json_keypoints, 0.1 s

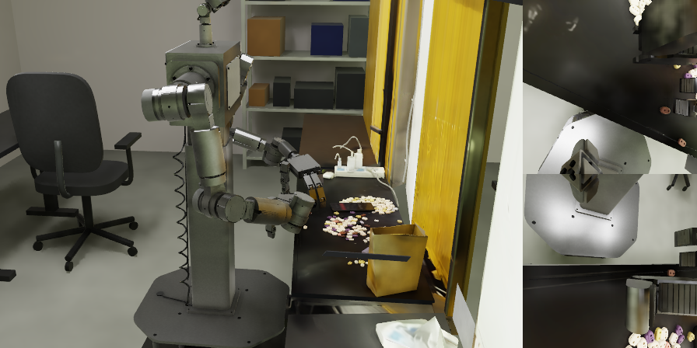R 256 -29 24, -22 11 -97, -47 -88 1, 124, tips -60 -28 152, -100 -166 147, -81 -193 141, -6 -90 64. L 308 209 36, -16 -2 -99, 83 -54 -13, 123, tips -62 50 146, -91 186 128, -72 217 120, -11 105 31. Base. Camera 398 -1787 856, -12 93 -34, 99 12 0
{"right": {"points": [282.5, -42.5, 140.1, 289.4, 34.6, 23.5, 222.0, -92.6, 24.3], "thumb": [-59.8, -28.2, 151.8], "index": [-100.0, -165.6, 146.7], "middle": [-80.8, -193.4, 141.2], "ring": [-5.5, -89.9, 63.7]}, "left": {"points": [327.2, 211.0, 154.7, 367.4, 170.3, 27.3, 248.4, 247.4, 45.2], "thumb": [-61.8, 50.1, 146.1], "index": [-91.3, 186.3, 127.8], "middle": [-72.2, 216.6, 120.3], "ring": [-11.4, 105.0, 31.3]}, "base": [0.0, 0.0, 0.000]}

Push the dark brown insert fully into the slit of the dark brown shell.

{"right": {"points": [283.5, -42.1, 129.8, 290.4, 35.1, 13.2, 222.9, -92.2, 13.9], "thumb": [-60.0, -28.4, 151.8], "index": [-100.4, -166.2, 146.6], "middle": [-80.9, -193.4, 141.2], "ring": [-5.5, -89.9, 63.8]}, "left": {"points": [329.2, 206.5, 147.9, 369.8, 165.4, 20.4, 250.0, 243.2, 38.5], "thumb": [-61.8, 50.2, 146.0], "index": [-91.3, 186.4, 127.8], "middle": [-72.7, 217.3, 120.0]}}
